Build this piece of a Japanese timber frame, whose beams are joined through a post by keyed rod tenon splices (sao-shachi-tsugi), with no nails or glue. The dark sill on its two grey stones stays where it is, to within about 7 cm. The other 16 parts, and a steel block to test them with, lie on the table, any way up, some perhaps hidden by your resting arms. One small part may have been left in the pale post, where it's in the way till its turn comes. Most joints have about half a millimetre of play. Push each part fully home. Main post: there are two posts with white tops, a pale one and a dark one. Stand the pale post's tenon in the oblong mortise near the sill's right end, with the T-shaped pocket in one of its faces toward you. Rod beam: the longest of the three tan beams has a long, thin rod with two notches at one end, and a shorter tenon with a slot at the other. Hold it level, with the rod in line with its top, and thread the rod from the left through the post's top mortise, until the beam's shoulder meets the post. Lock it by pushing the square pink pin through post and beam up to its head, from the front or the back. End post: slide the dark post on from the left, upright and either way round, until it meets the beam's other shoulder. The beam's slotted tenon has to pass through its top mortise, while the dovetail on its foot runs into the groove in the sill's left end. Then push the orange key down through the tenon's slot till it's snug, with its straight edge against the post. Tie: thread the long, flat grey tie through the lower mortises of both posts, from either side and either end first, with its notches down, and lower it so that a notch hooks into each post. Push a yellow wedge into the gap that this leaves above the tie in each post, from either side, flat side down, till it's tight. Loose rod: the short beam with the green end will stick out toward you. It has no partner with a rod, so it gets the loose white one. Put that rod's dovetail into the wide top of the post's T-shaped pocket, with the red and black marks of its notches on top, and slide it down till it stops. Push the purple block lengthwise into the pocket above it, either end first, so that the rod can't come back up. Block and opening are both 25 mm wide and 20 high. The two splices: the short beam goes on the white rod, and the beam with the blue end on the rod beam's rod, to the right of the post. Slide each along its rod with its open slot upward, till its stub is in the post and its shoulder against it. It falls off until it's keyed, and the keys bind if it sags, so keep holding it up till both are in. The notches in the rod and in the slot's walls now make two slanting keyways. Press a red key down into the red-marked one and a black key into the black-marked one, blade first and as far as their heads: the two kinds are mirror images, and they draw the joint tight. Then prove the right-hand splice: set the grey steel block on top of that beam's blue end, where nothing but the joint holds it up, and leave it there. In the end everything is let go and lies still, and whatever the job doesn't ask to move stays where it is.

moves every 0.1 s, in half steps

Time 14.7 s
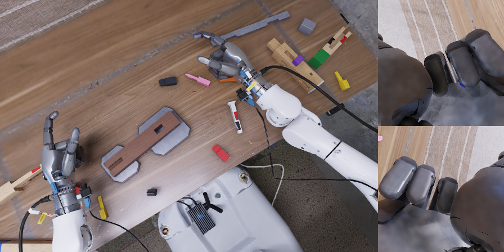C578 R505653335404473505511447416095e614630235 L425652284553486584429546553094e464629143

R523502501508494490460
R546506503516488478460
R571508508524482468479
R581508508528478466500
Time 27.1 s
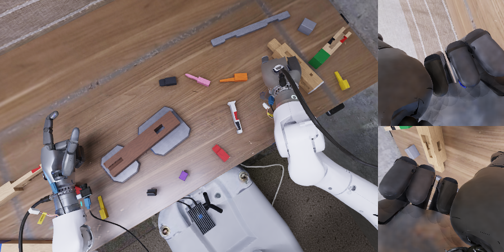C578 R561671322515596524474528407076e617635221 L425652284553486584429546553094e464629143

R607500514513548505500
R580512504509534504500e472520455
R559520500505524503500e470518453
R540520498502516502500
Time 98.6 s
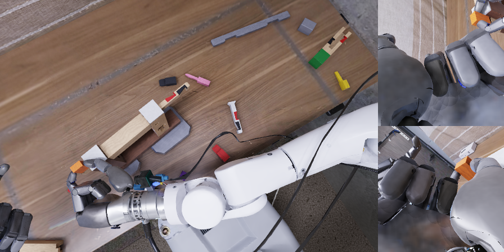C578 R441634257432519571573509568021e586602267 L421604251545485588465588533062e451605108

R502512502
R502512502
R502514500
R502516500
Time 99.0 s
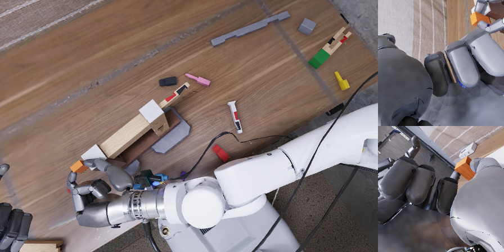C578 R440634257432518571573509568021e586602267 L421604251545485588465588533062e451605108

R502520500
R504522499
R506524499
R506528499
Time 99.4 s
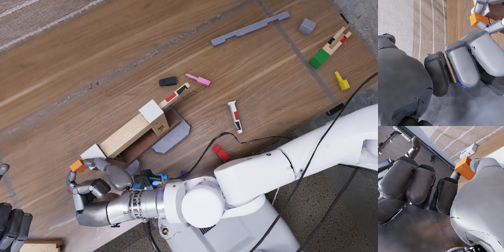C578 R440634257432517571573510568021e586602267 L421604251545485588465588533062e451605108

R506530499499500494490
R508532498498500492490
R500500500500500500490
hold
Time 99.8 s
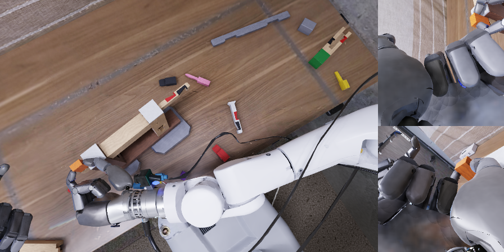C578 R440634257432517571573510568021e586602267 L421604251545485588465588533062e451605108

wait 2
R500502500500500500514
R500502500500500500512
R502502500500500500511
hold
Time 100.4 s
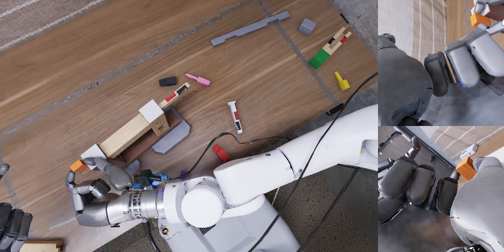C578 R440634257432517571573510568028e586602267 L421604251545485588465588533062e451605108

hold
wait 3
R518486486
R535470470
R545454489496508501509
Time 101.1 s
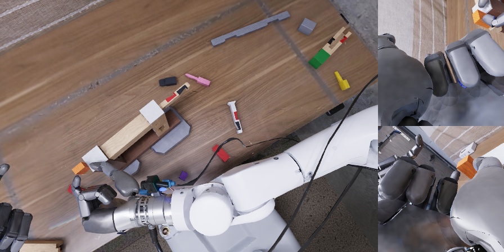C578 R445633254433519572574509566030e589602267 L421604251545485588465588533062e451605108

R547442521492518502508
R540444565488528502519
R534450595485532505516
R539462617485536505509
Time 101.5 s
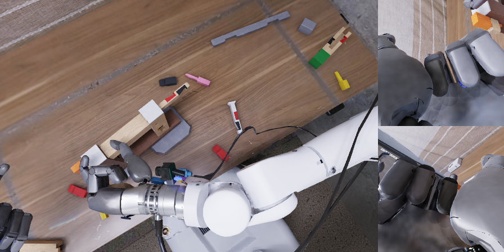C578 R454626268449527582586515549050e595600269 L421604251545485588465588533062e451605108

R543470620483536506500
R547476617483534506500
R552482620483536506500
R560490618483536506500
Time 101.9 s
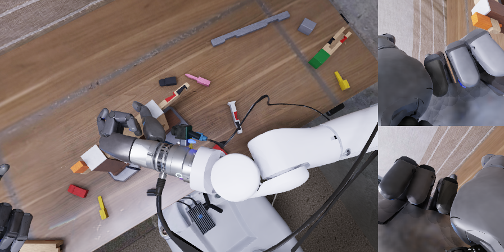C578 R465625290469538587595521524051e601598269 L421604251545485588465588533062e451605108

R563492614483534506500
R568500610481534506500
R570502608481536506500e530500496
R575510605481536506500e529502494
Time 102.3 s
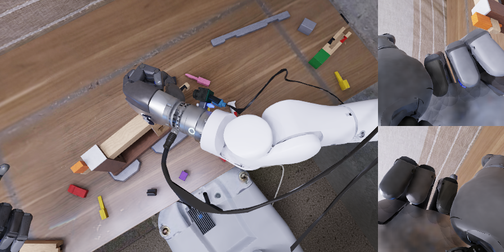C578 R479628311489550586597525498051e607597269 L421604251545485588465588533062e451605108

R577512602479534508500
R582518599479534508500
R586520597481534506500
R586528590479534506500
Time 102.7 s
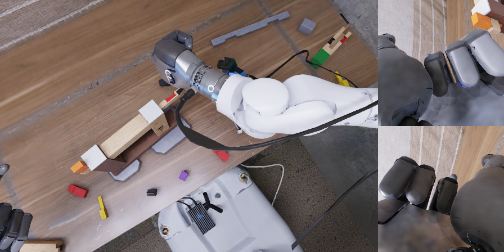C578 R496634329506564577592526472051e614595268 L421604251545485588465588533062e451605108

R588530588479534508500
R591536583479534508500
R592540579479534508500
R593546573477534509500
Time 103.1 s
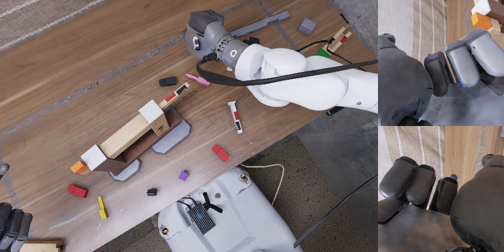C578 R512643342517575564583524450051e618594267 L421604251545485588465588533062e451605108

R594548568477536509500
R595552564478536511500e512508491
R594556560476536511500e510510490
R595562556476536513500
